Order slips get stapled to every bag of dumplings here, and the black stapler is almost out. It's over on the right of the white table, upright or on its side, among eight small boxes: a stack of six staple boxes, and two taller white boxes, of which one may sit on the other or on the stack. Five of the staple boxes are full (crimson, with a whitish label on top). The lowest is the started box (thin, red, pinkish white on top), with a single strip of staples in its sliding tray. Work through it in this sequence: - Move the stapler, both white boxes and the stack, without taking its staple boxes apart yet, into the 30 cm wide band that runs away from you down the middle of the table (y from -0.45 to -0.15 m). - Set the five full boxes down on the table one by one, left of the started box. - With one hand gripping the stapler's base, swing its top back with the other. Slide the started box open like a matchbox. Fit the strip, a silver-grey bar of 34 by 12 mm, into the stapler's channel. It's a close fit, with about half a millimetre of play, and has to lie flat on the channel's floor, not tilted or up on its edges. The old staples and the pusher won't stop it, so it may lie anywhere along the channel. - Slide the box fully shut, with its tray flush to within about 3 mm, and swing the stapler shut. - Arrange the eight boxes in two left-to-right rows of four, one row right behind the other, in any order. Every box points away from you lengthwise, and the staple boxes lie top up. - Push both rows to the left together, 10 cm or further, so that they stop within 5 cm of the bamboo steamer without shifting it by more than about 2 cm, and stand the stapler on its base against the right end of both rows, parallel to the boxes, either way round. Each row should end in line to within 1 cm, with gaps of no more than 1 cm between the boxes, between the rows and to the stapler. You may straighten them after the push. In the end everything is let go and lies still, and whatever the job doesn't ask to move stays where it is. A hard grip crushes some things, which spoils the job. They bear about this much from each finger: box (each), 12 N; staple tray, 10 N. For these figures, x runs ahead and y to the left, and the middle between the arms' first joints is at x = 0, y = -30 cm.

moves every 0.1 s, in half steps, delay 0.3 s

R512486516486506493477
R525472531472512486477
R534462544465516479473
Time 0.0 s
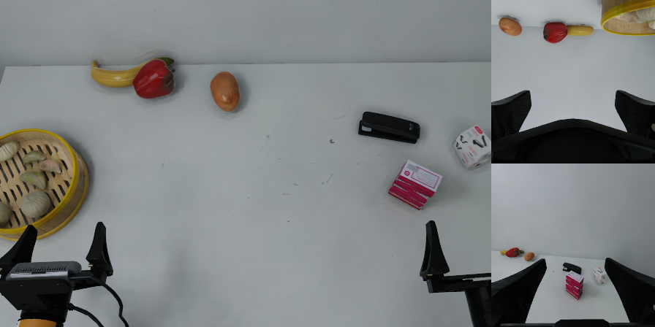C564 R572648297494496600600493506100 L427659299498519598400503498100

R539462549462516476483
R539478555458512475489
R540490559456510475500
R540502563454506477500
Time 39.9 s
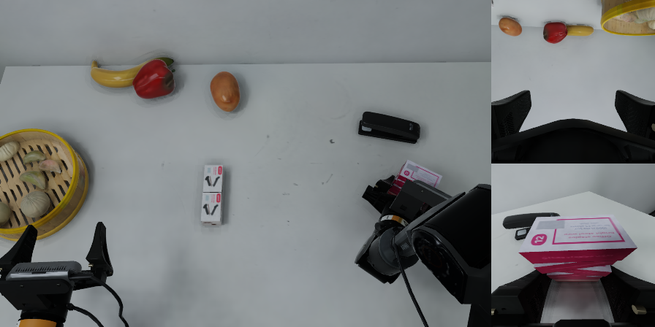C564 R574704331546552572584501446069 L427659299498520598400503498100

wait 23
R500494498
R500488500
R500488500
R502496498
R501500496
R503502495
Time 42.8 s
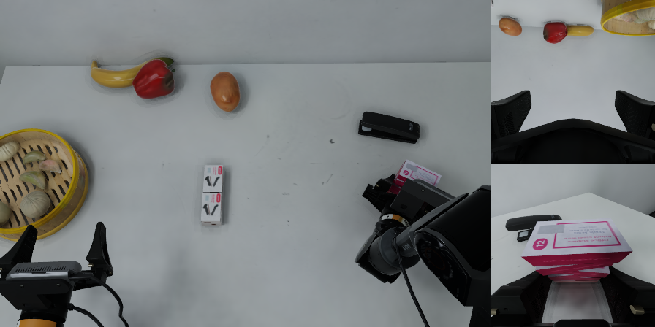C564 R573703332545552573584502446067 L427659299498520598400503498100

R503502495
R503504495
R501504496
R501504496
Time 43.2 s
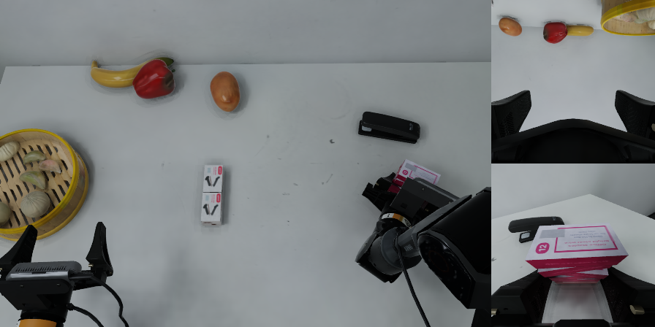C564 R573702332545551573585502447067 L427659299498520598400503498100

R501502496
hold
hold
hold
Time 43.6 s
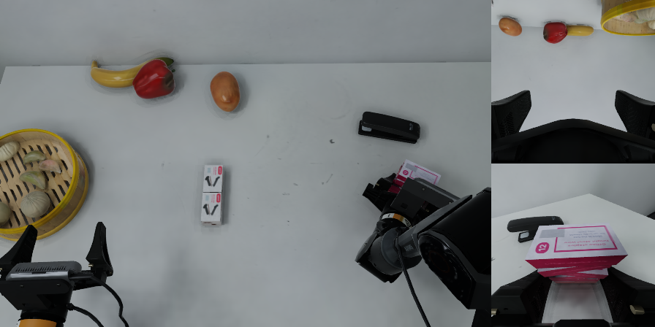C564 R574703332545552572584501446067 L427659299498520598400503498100

hold
R500508500
R500514500
R500512500
R500508500
R500506500
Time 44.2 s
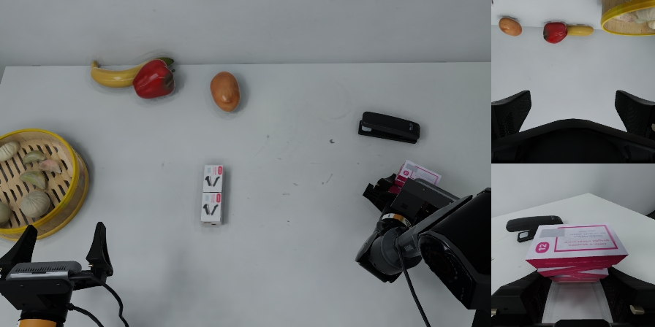C564 R574703332546552572584501446067 L427659299498520598400503498100

R500506502
R500506502
R500506502
R498506500
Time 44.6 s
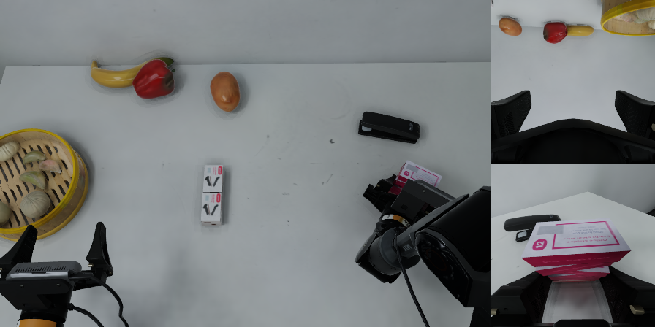C564 R574704331546552572583502445067 L427659299498520598400503498100

R498506500
R498504498
R498504498
R498504498
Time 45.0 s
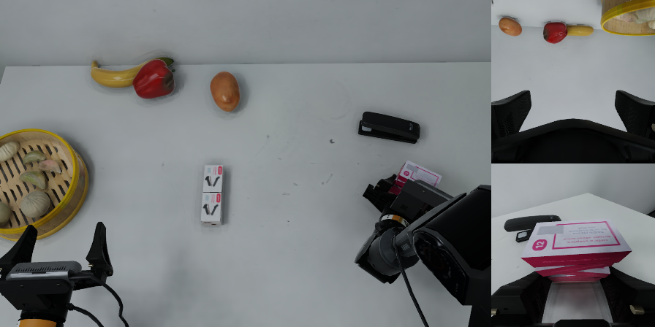C564 R574704332546551572584502445067 L427659299498520598400503498100

R500504498
hold
hold
R498504498
hold
hold
R500502500498500500506
R500502500498500500506
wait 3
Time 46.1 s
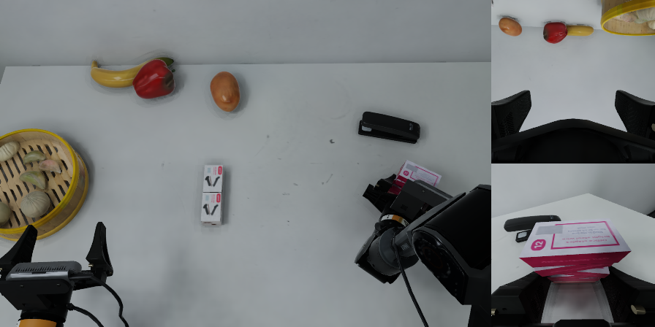C564 R574704332546551572584501445070 L427659299498520598400503498100

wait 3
R498502500500500502495
R498502500500500502495
R500502498500500502495
hold
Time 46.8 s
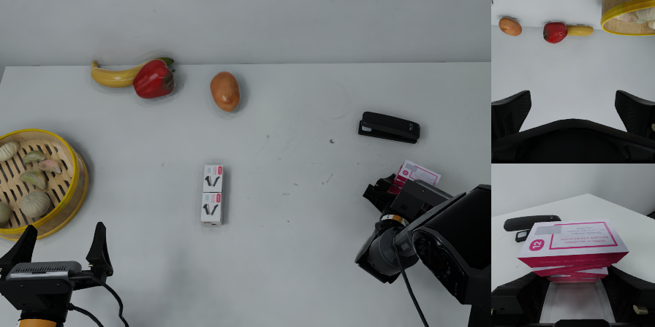C564 R574704332546551572584501446071 L427659299498520598400503498100

hold
hold
hold
hold
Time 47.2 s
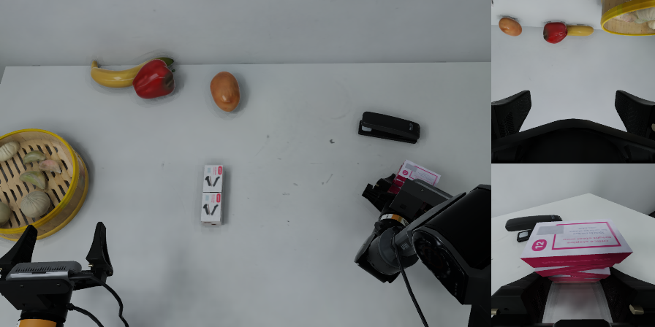C564 R574704332546551573584502446066 L427659299498520598400503498100

hold
hold
hold
R500500500500500498520
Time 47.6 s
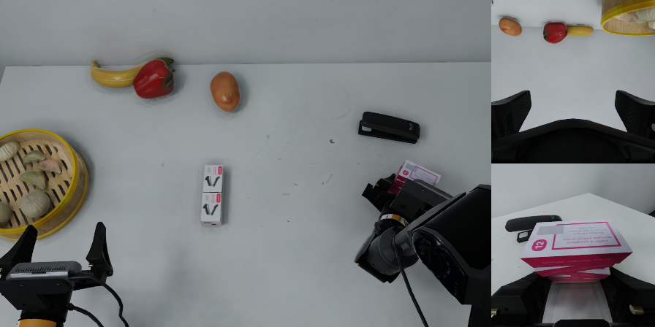C564 R574704332546551573584502446066 L427659299498520598400503498100

R500500500500500498520
R502496502500500498511
R504482507507502496500
R504480509508502498500
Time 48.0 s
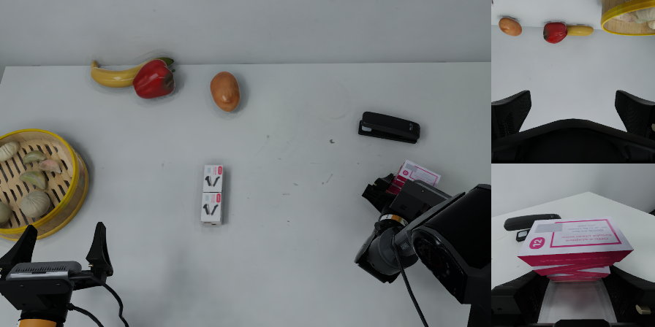C564 R573705331545554571584502446080 L427659299498520598400503498100

R504482509508502498500
R504484507508502498500
R503488503
R502492502
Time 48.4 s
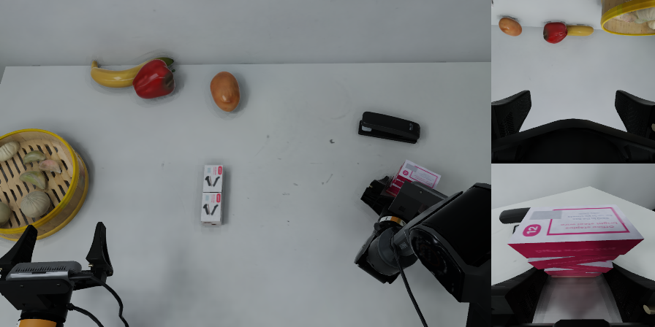C564 R573706331545555571584500446086 L427659299498520598400503498100

hold
hold
hold
hold
